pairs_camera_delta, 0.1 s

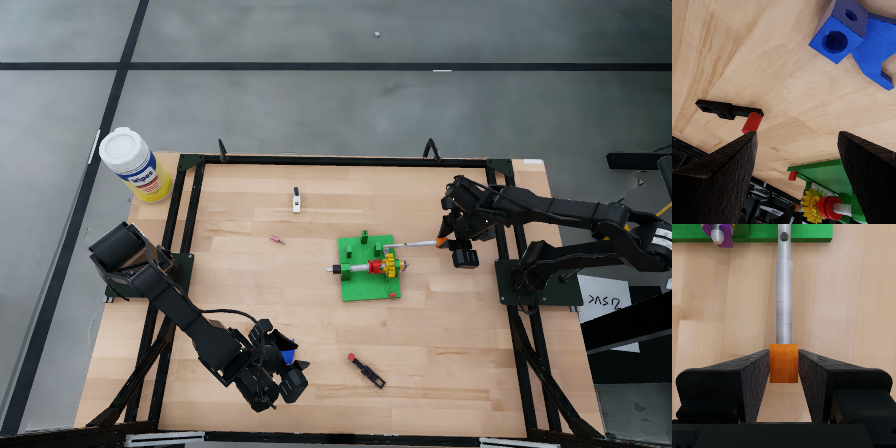R 276 46 1029, -38 40 83, -7 -91 41, 22. L -83 301 902, 63 18 76, -56 -58 60, 49. Camera 1021, 0 -41 -91

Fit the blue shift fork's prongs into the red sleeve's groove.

R: position x=-2 y=+2 z=-1 rotation rx=+0.1 ry=+0.0 rz=+0.0 grip=-12 | L: position x=-33 y=+18 z=+0 rotation rx=+11.7 ry=+5.7 rz=+12.5 grip=-3
